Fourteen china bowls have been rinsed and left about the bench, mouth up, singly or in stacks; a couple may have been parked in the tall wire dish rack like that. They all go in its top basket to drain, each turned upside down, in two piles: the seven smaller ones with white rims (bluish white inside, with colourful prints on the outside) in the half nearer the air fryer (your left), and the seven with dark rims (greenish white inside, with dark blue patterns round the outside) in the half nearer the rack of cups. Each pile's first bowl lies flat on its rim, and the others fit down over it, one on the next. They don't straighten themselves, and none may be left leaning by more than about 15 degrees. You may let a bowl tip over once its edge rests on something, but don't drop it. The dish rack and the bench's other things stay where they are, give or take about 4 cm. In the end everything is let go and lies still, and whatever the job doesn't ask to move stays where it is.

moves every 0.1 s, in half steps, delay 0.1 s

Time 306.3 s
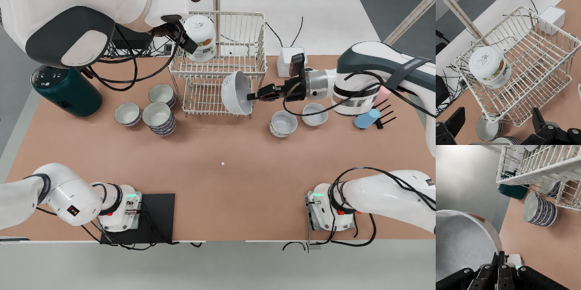C569 R523627346404529504528590533004e633568241 L474581363516577562573533440089e370564252

R414454536504502528496 L502464460484490478500
R410450536504502528496 L504464456482490476500
R402444536504502532496 L504462452480488474500
R414452534504504526496 L504466460484490478500
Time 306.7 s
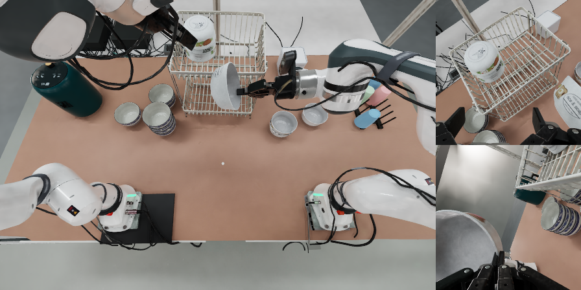C569 R513621346401517503517592535004e632566246 L474577357520579558580521444089e369564251

R412452534504504528496 L502464458484490478500
R408450534504504528496 L504464456482490476500
R402446534504504532496 L504460452480488474500
R414456532502504526496 L502464460482492478500
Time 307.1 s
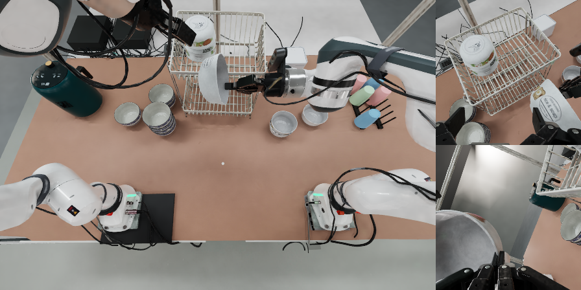C569 R501612347400503503504592538004e629565254 L474573351525582552586507449089e368565249

R412456534502502528496 L500462458482490476500
R412454536502504530496 L500460456480488474500
R410450534502504530496 L500460454480488474500
R424462532500504526496 L500464464484492478500
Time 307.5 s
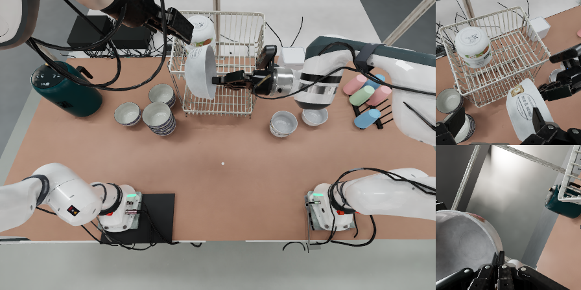C569 R491606348400491503493591540004e627564261 L474570345530583547589494456089e367565248

R432466532500502522496 L500466464484492478500
R440470532500504520496 L500468466484492478500
R444470532500504520496 L500470466484490478500
R448474528500504518496 L500470468484492480500
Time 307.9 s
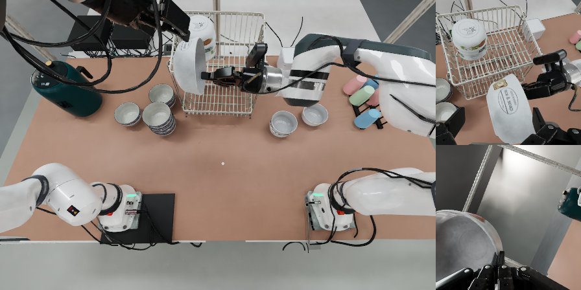C569 R484602348401484501486590541004e625565267 L475567340534583544591483462089e366565247

R456480526498504516496 L498474474488496484500
R466488526498506512496 L498480478488494482500
R476492526498506510496 L500486478486494480500
R480494524498506508496 L500490482488494482500
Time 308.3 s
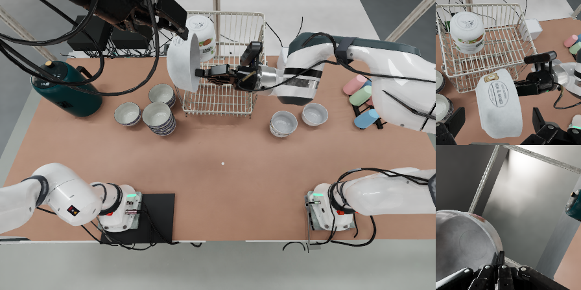C569 R481600349402481501483590541004e623565270 L475565338537583541591476466089e365565246

R482494524498506508496 L498498490492498486500
R482494524498506508496 L496504496494500488500
R482498520498504506496 L496510500496500490500
R486502516 L498506500496500490500
